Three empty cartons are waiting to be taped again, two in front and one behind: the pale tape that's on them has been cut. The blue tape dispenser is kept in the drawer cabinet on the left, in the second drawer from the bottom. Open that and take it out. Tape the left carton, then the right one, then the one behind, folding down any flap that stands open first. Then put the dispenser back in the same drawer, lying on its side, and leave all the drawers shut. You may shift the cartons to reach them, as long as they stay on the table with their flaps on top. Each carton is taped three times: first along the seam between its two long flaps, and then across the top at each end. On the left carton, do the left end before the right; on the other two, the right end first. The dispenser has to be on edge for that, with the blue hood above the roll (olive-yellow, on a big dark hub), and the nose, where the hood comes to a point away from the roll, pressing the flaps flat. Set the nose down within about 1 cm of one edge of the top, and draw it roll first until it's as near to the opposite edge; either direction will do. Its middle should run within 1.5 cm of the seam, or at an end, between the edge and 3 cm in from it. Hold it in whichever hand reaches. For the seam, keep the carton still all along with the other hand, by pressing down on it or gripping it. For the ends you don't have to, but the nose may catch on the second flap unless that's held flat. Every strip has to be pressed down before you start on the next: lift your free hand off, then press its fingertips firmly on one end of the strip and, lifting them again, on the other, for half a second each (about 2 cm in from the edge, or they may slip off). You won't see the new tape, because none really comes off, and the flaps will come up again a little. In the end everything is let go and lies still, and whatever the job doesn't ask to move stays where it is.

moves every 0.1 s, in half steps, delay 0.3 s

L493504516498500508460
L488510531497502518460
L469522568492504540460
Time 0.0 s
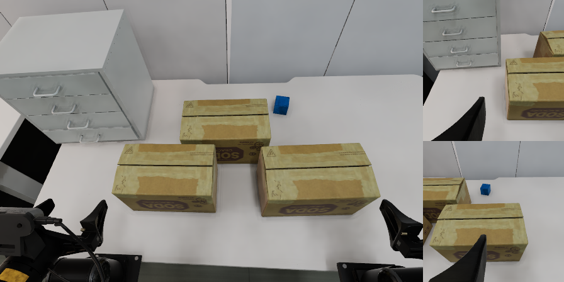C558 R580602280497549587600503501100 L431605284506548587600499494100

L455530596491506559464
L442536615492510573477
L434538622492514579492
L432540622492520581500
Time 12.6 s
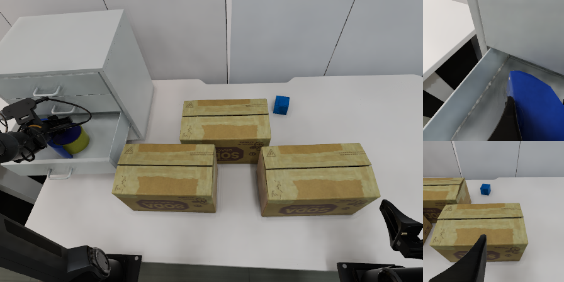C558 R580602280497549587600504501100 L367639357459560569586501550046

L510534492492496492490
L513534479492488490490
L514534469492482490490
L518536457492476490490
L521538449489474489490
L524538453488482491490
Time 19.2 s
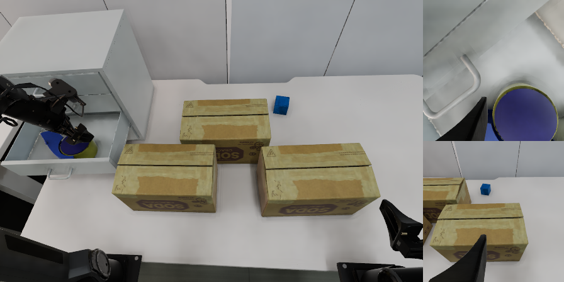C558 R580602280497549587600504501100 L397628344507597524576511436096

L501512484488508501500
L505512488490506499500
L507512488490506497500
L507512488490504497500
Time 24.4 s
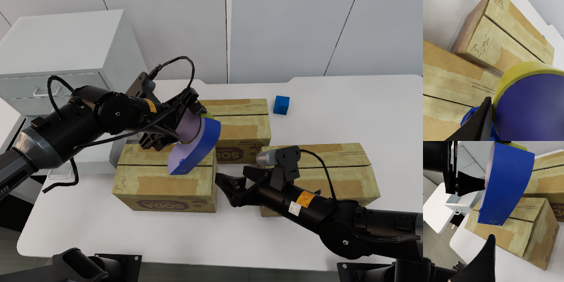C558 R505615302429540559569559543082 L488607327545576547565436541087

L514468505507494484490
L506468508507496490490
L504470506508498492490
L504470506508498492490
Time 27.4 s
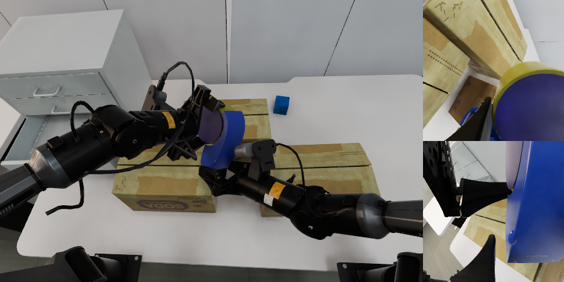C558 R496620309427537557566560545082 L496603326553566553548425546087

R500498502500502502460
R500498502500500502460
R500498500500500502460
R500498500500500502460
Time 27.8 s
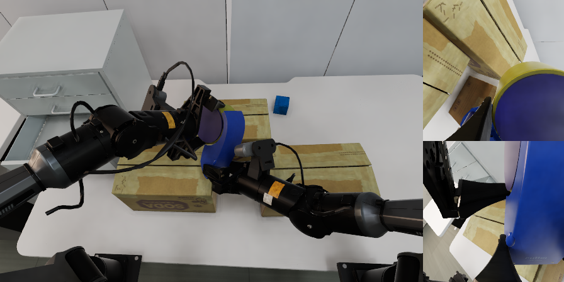C558 R496620310427537557566560545058 L495603326553566553548425545087

hold
hold
hold
hold
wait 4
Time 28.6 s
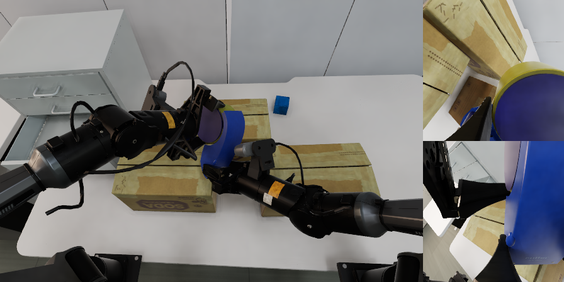C558 R496620310427537557566560545058 L495603326553566554548425545087

R500498500 L500502500498500500514
R500496500 L498504500498500500514
R500496500 L498504500498500502511
R500496500 L498508498
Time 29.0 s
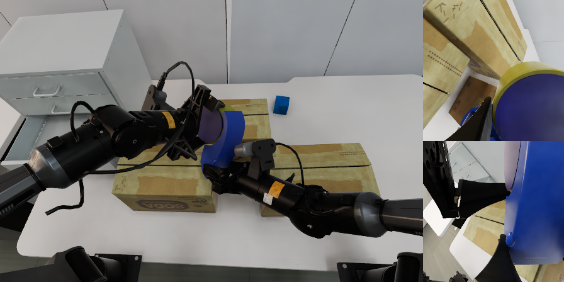C558 R496620310427537557566561545058 L495603326553566554548425545088

R500496500 L492504494
L490502491
R500496500 L475488477
L460472464
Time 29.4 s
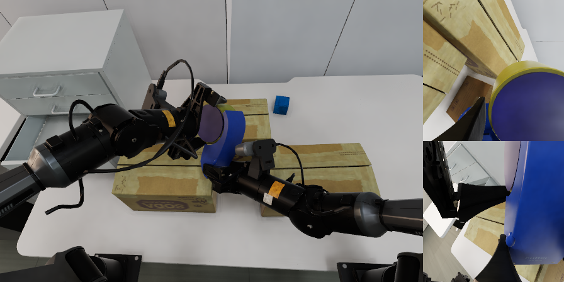C558 R496620310427537557565562544058 L496602327554565554547424545099

R508496498498496494490 L430470458495494512483
R516496495492492492490 L408478459493488518483
R538500492481490479490 L368494467490476531491
R552504491476492467490 L342508474488466541500
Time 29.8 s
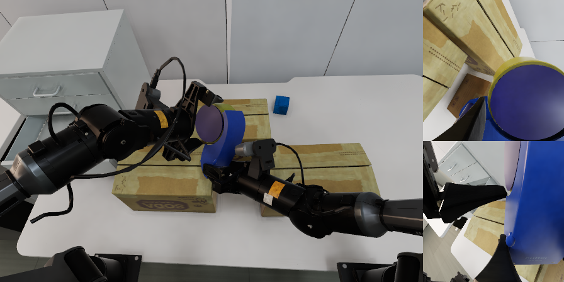C558 R496619310427537557566561545058 L492597323554565554547424545092

R540508490475496451490 L322516475486458549500
R520510493479498441490 L315518475487452551500
R462516494487494437490 L324516475488452549500
R414522494495492434490 L336512472488454547500
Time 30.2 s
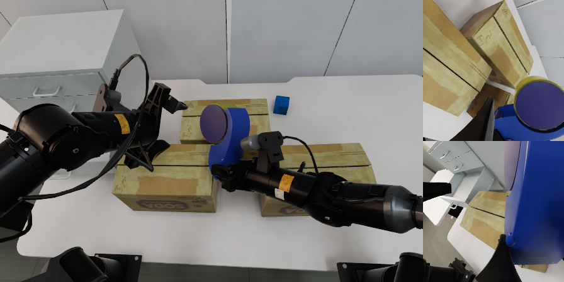C558 R501619308429550549570557543058 L474594319537572558550432553083

R376536498509494435490 L381510476490466535500
R364548499517500439490 L417510480491476524500
R388548500521506449490 L453510486493486514500
R414544502522510459490 L471510489495492510500
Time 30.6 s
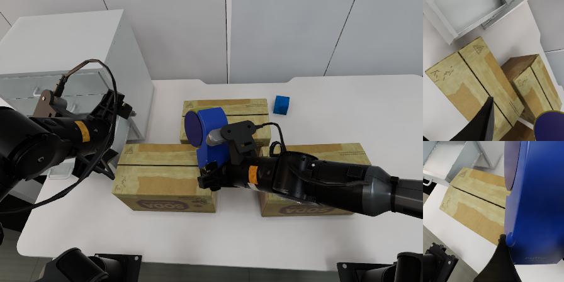C558 R492620308448574543583533545058 L449595316505580560550446567083

R458530504515512473490 L479510489494494506500
R486516507507512484490 L481510489494494506500
R504508506504508492490 L483510489494494506500
R508502506502508496490 L483510489494496506500
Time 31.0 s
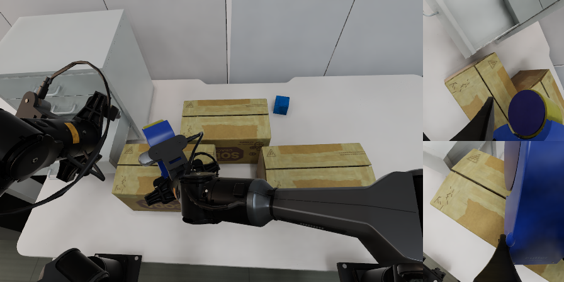C558 R471628307469580551587503548058 L443595316496580560549449571083

R508504506502506496490 L486510491496496504500
R510504505500506496490 L492508494
R510504505500506496490 L496506496
R508504504500506498490 L498504498
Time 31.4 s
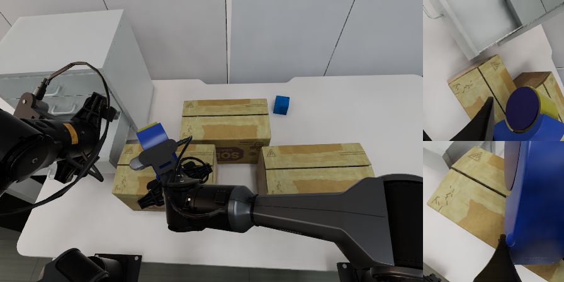C558 R470629307471580553588501547058 L441595315494581559548451572083

R504502502
hold
hold
hold
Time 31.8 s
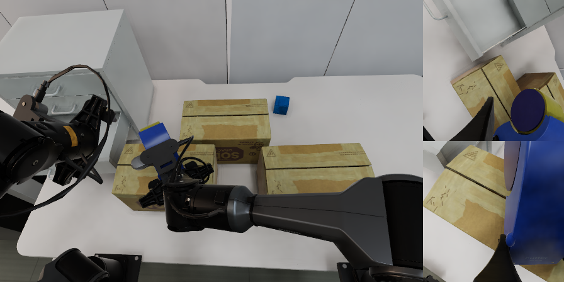C558 R471629307473580553589499545058 L441596314493581558549452573083

hold
R500506502496500496490
R500510502492500494490
R498520500481500489490
R500530500473500485490
R502532498473498487490
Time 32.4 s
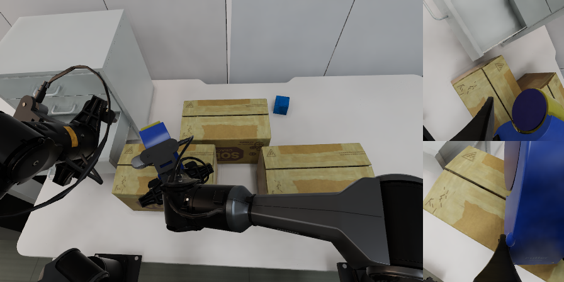C558 R471629307474581553589499545058 L440596314493581558549452573083

R502530496477498489490
R500520494486498495490
R500512494492498498490
R500508494494500500524
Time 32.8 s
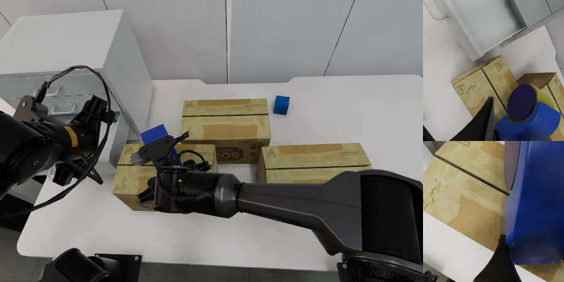C558 R471634308481588543589498545058 L440596314493581558549452573083

R500508494496500500524
R502502492496500500520
R503500490
R507480482
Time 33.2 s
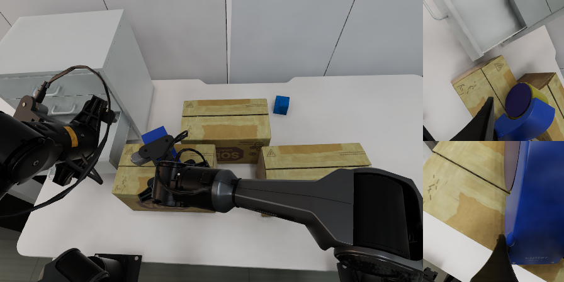C558 R471634308481589541589498545078 L440596314493581558549452573083

R513460475
R528438469496500500500
R542428464494500502500
R578428460492500502500 L516510497496508504500
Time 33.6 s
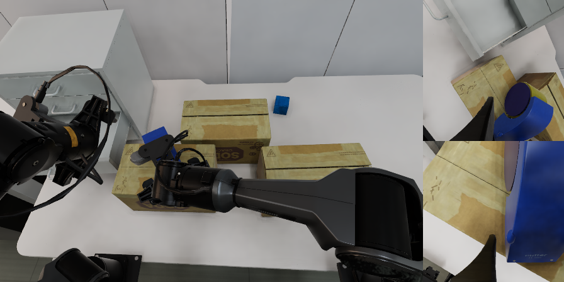C558 R471632307481589541589499545081 L440596314493581558549452573083

R612438456492500502500 L532522492492516506500
R634444449496500502500 L569550480483534515500
R643446447500500504500 L599572471475546523500
R640450449502500506500 L618592460468554532500
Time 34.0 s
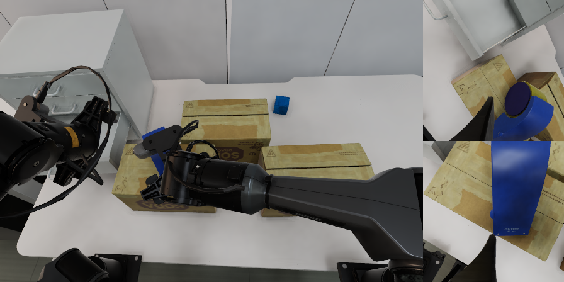C558 R482618302479590539590502544081 L442597314494581558552453572083

R636456451504500508500 L622602454466556538500
R602470463504500506500 L606598455468548540500
R573484474502500504500 L592592457472542539500
R537498486 L562564469481528527500
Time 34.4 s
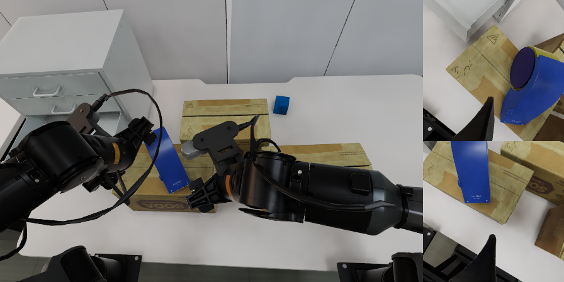C558 R505607294474588540589506545081 L460609308498588547577471558083

R518506493 L541538480489516517500
R508508496 L521516489494508506500
R506508496 L514508495496504502500
R506508496 L508504498
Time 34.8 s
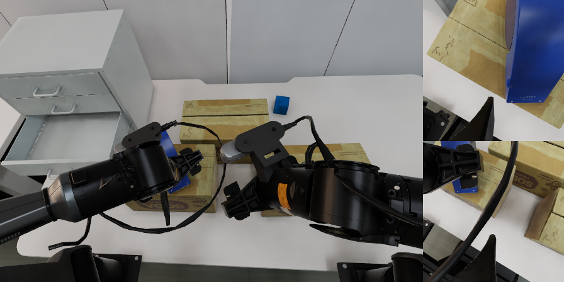C558 R513604291472586542589508544081 L471621303489592538589492545083

R506508496 L508504498
R506508496 L508502498
R504506496 L508502498
R502504498 L506502498
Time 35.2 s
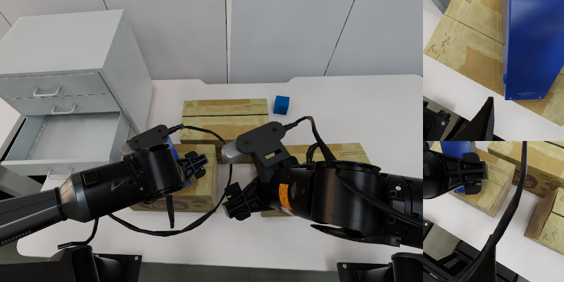C558 R513604291472586542589507544081 L472622303489592537590494543083

L504502498
hold
hold
hold
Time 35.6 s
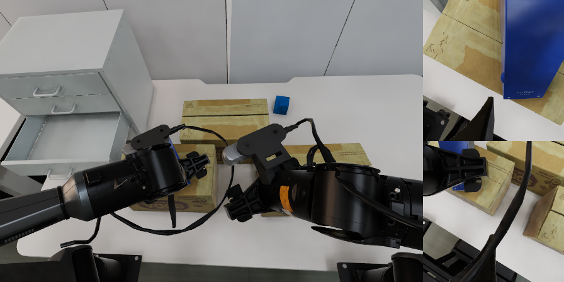C558 R514605291473587542589507544081 L473622303489593536590494543083

hold
L498508502494500500500
L496516504490500499500
L495534510480498495500
L491548516472498491500
L491556518469500490500
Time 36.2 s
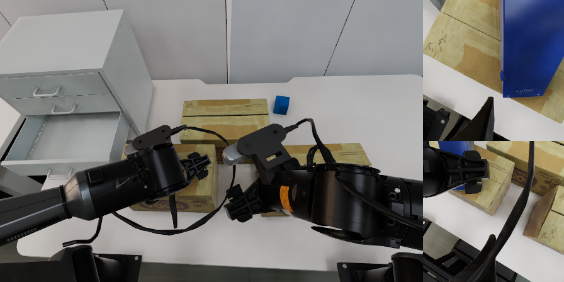C558 R514605291473587542589507544081 L473623302489593534590495543083

L491556516471500489500
L493546512480500491500
L494534508488500495500
L496520504494500496500
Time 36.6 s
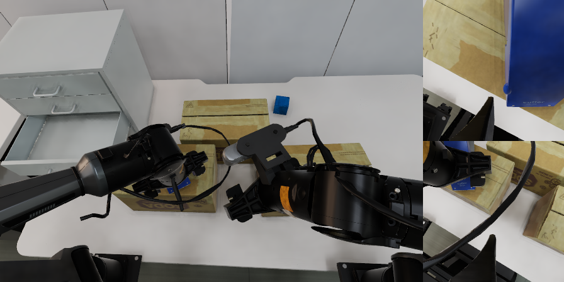C558 R514605291473587542589507544081 L472630305491598520590499544083

L496512502
L496508500
L496506500
L496506500
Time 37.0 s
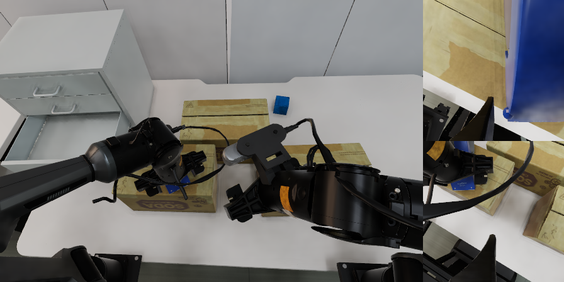C558 R514605291473587542589507544081 L471634306494599512590500544083

L496506498
L496504500
hold
hold
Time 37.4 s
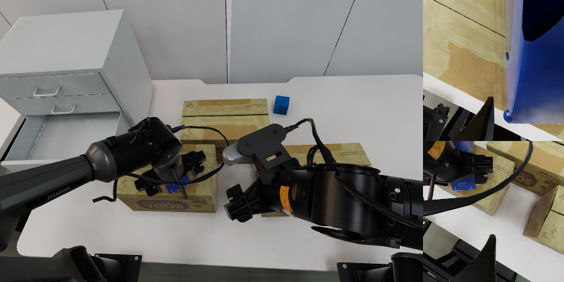C558 R514605291473587542589507544081 L471635306495599512590500544083

hold
hold
R494504504500490502460 L500500500500500500460
R488510507500482504460 L500500500500500500460
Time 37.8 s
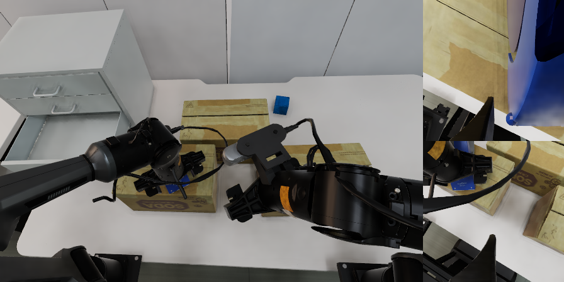C558 R514605291473587542589507544081 L471635306495599512590500544083

R475522515505462510460 L500500498500500500460
R465530522509446514460 L500500498500500500460
R457534522517436517465 L500500500500500500460
R453532520521434519483 L500500500500500500460
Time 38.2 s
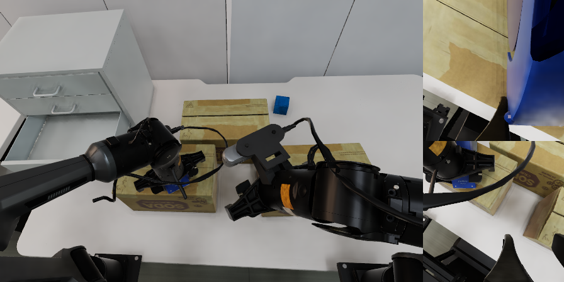C558 R513607292469587539585508552035 L471635306495599512590500544058

R449530523529438519500
R447532525537444518500
R446544531549454516500 L500490498506500504490
R446554539559462515500 L500482496512500507490
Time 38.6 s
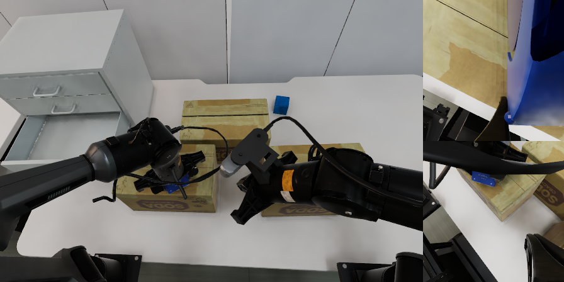C558 R507613295449580531561508579000 L471635306495599512590500544058

R444554533567472515500 L496468494521504511490
R441548525573476514500 L492454494527510513490
R443536515578486506500 L476452491514526509490
R442524511580492502500 L461458486500540506490
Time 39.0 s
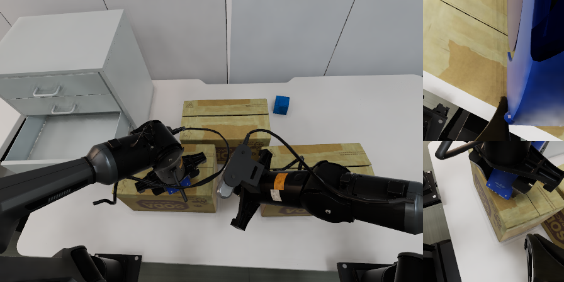C558 R500622298436569535541491591000 L471635306493599515590500544058

R459516512572500490500 L451468486490558503490
R477514513561508485500 L449474487486566499490
R491508512539510486500 L450482493488570497490
R497500514524508493500 L452484496492572494490
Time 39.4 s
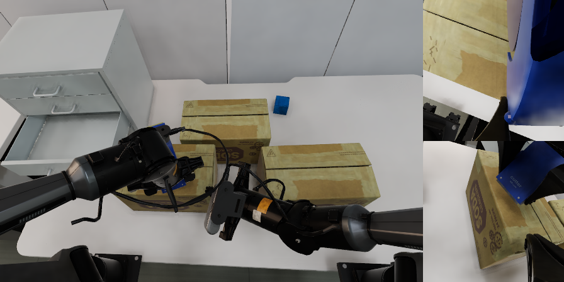C558 R489630298430547553529451582000 L467629304494598521597501525058

R497494512510506499500 L452488504496574494490
R494492508506504502500 L454488510500574494490
R494494508 L457488516504572496490
R494494506 L457486520508572496490
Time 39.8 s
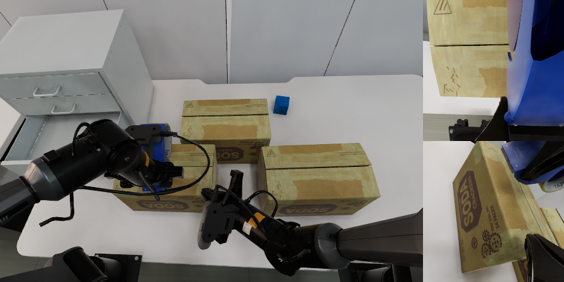C558 R489632299434543562527437573000 L458627303503599514599499487058

R496496506 L459484524512572493490
R498498502 L459482526512574493490
L461480528514574493490
L463478530516574493490
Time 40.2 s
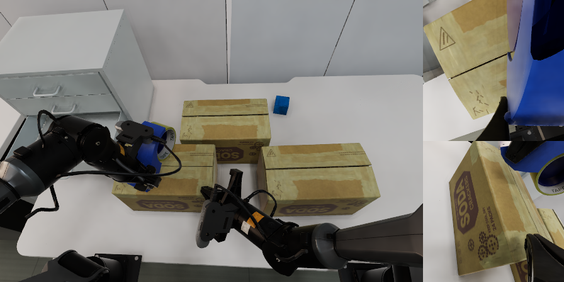C558 R488631300435542563528436572000 L451627305509599511589497454058

L464482534514574493490
L464488536514576491490
L462498538513576489490
L460504538513578489490
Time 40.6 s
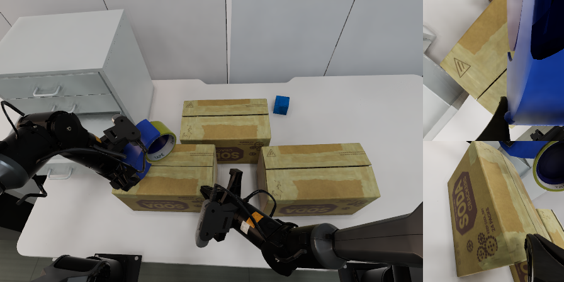C558 R488631300435541564529436571000 L442626310518598511559498419058

L466510534513570487490
L470512532511560487490
L483506521507540490490
L493500512506524492490
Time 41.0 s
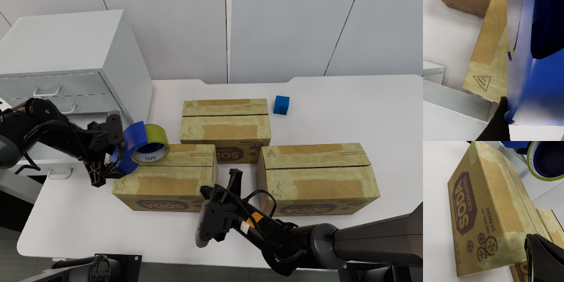C558 R488631300435541564529436571000 L434628317527596508521502402058

L500494504502512494490
L504490502500506496490
L506490502
L506490500
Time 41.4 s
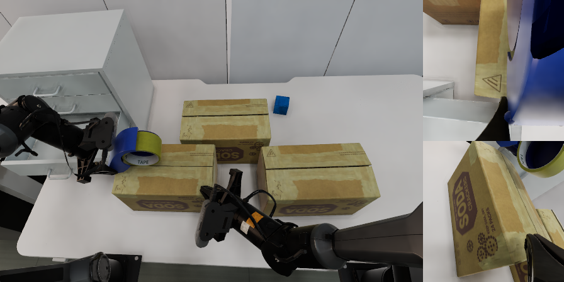C558 R488631300435541564529436571000 L431630319532595506504505400058

L504490500
L504492500
L504496500
hold
